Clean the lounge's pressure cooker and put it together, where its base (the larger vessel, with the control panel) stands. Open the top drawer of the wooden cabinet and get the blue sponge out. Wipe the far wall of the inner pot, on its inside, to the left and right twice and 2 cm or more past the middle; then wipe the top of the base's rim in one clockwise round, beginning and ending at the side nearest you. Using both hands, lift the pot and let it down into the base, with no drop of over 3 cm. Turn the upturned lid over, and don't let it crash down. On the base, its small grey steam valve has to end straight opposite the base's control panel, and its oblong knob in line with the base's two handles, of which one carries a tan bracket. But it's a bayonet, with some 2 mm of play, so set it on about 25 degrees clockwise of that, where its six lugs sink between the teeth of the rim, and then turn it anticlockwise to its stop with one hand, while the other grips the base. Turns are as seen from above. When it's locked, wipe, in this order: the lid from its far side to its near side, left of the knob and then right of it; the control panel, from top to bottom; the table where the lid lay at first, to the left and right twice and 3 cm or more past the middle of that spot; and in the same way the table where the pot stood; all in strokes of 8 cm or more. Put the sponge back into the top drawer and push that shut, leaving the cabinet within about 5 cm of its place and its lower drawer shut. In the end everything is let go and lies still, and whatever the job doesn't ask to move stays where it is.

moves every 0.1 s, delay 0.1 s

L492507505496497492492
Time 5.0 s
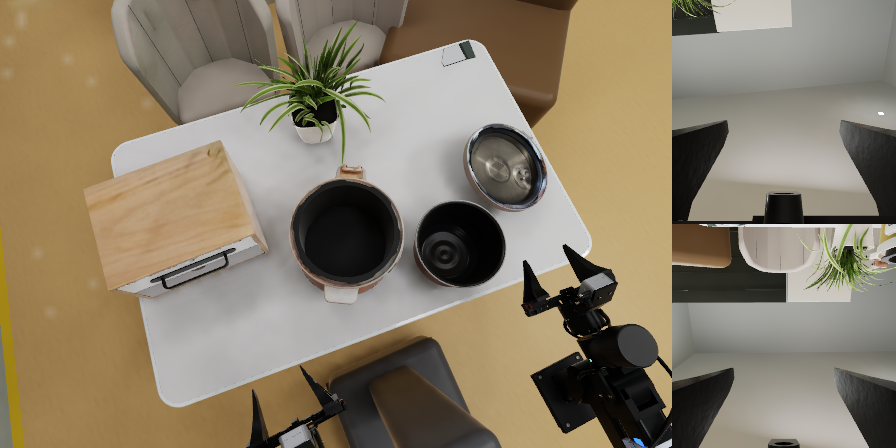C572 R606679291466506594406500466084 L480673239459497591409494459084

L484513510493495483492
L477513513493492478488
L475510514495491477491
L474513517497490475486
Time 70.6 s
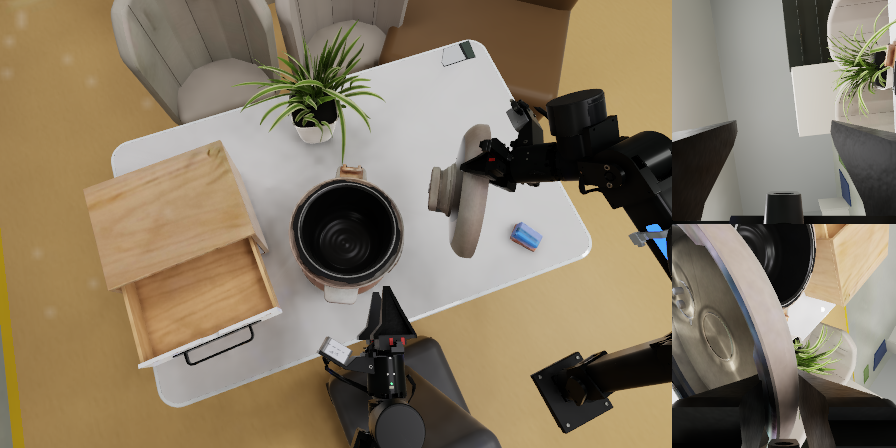C572 R561652322437573526426433510016 L524653272500501600488599499071

R455444452505483518490
R456444451505482518490
R456444450504482518490
R461447454504483517490
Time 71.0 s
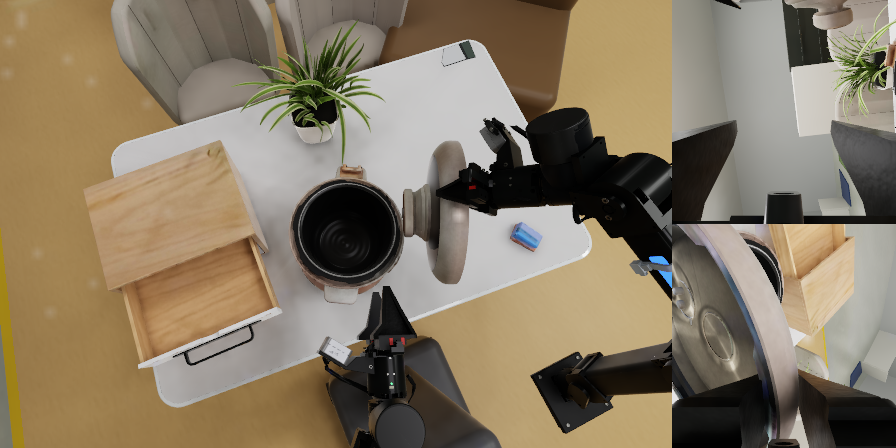C572 R546642306430569518430429499016 L524653272500501600488599499071

R465450459504485516490
R477461475504488514490
R486470487503491513490
R492474495503494512490
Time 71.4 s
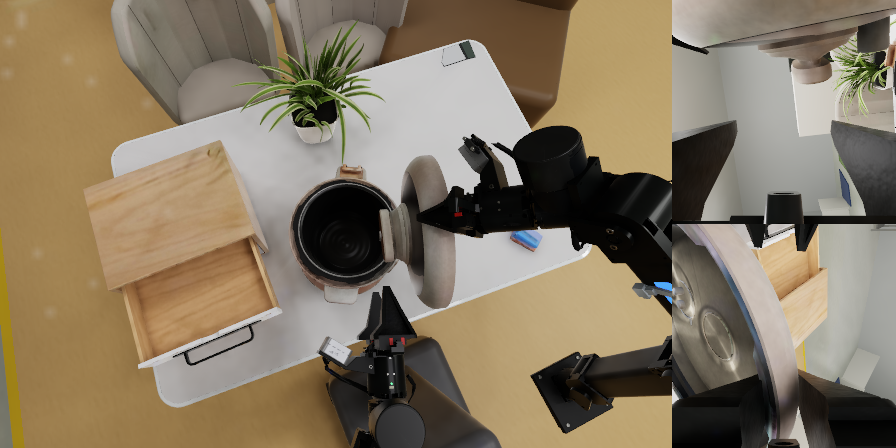C572 R538635296425565512434425491016 L524653272500501600488599499071

R492474495503494512490
R490472493503492513490
R489472491502492513490
R489473490502491513490
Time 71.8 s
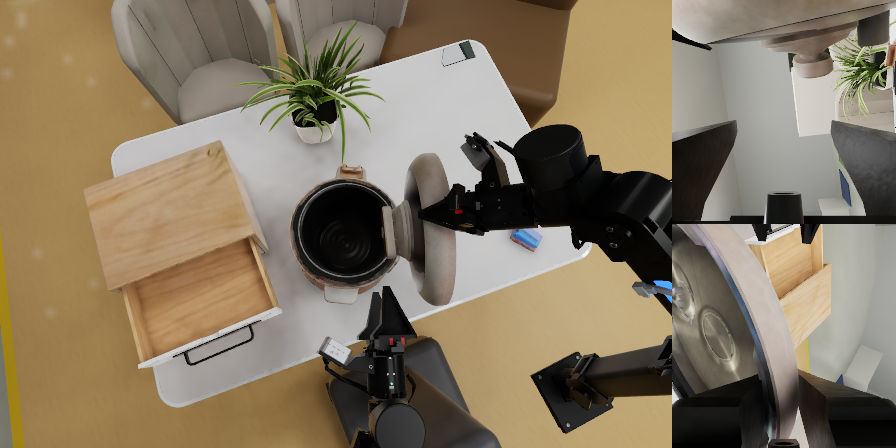C572 R538635297425565514434426491016 L524653272500501600488599499071

R491477490501492511490
R494483491500494508490
R497490492500496505490
R498495495500497503490
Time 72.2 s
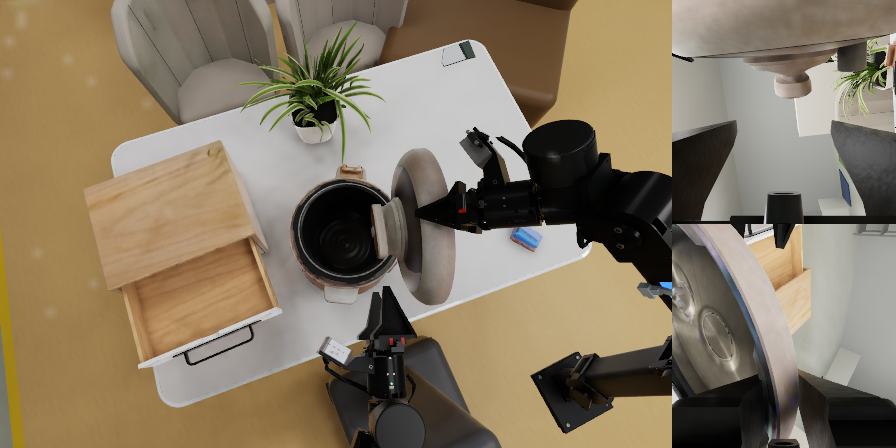C572 R536629296419558511441420487016 L524653272500501600488599499071

R498498498
R498501499
R499502499
R499502500
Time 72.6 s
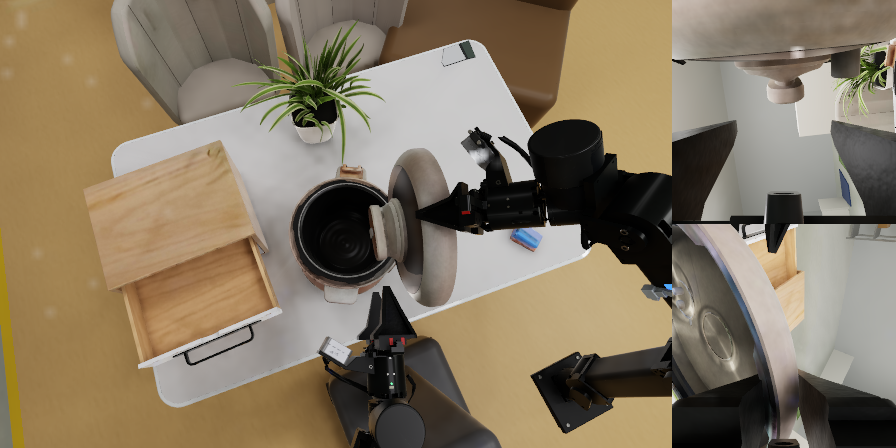C572 R536628295418556510443419485016 L524653272500501600488599499071

hold
hold
hold
L497501511500504496500
L495502521501508491500
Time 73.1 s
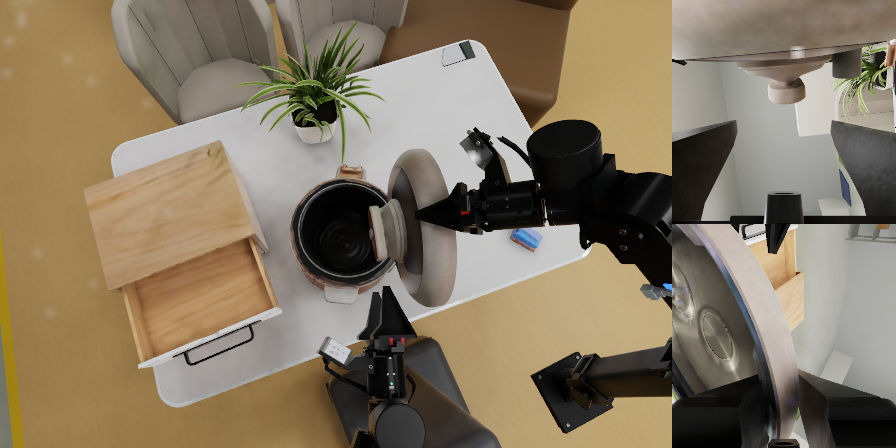C572 R535628295418556509443419485016 L524653273500501600488599499071

L499501528501507492500
L504497530501504495500
L503495531502502498500
L502497531
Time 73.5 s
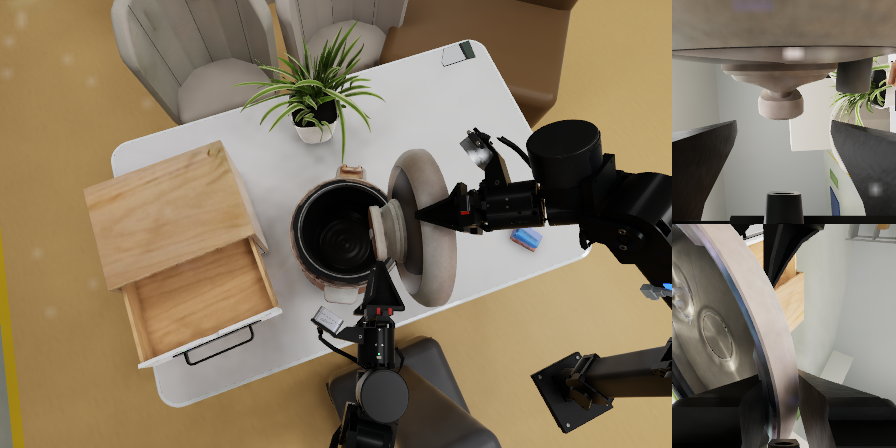C572 R535628295418556509443419485016 L523654284506502600495600499071

L502497531
L502497532
L501498530
L501499528
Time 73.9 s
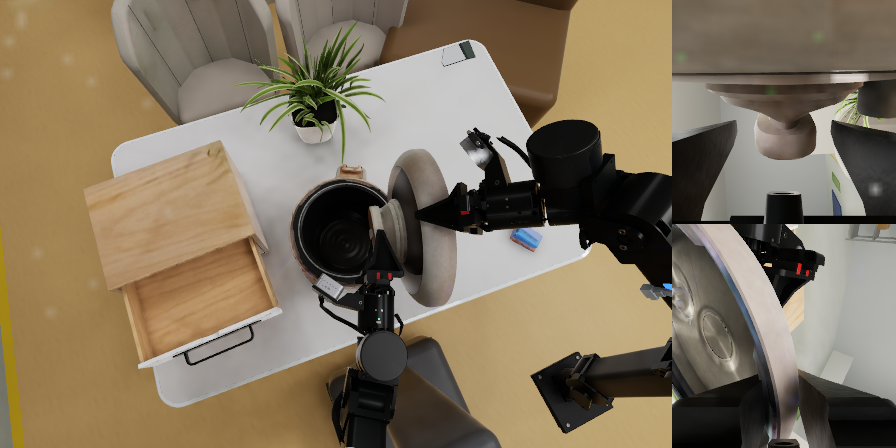C572 R535628295418556509443419485016 L524654296507501600495600499071

L501499517500500499460
L501500506500500499460
L501500501500500499460
L501499501500500499460
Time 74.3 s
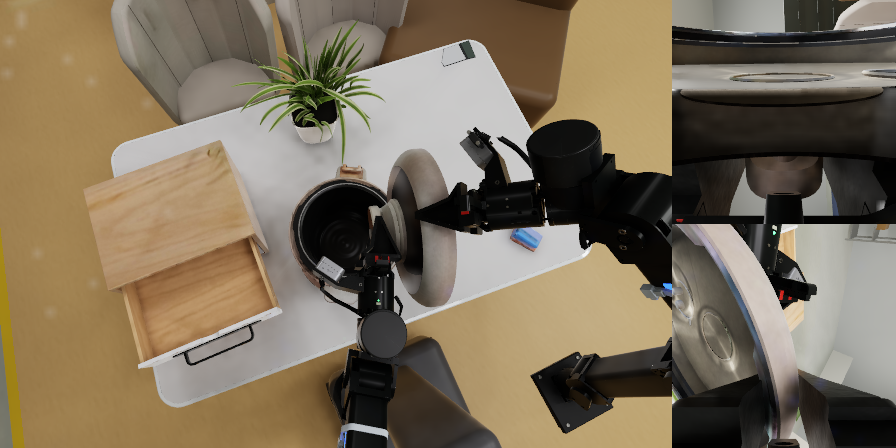C572 R535628295418556509443419485016 L524654302506501600495600499043

L501499501500500499460
L501499501500500499460
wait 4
R500505499
R500509499
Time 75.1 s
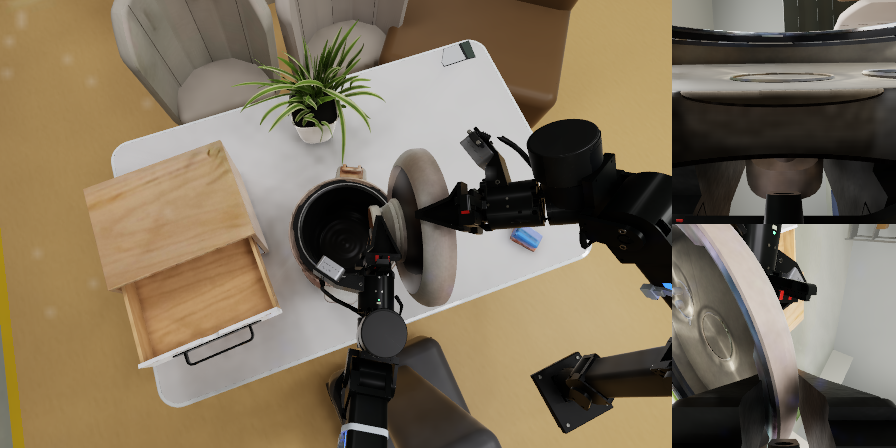C572 R535628295418556509443419485016 L524654302506502600495600499043

R501512499
R501513499 L501495500
R501511499 L502493500503501499490
R501508499 L502492500503501499490
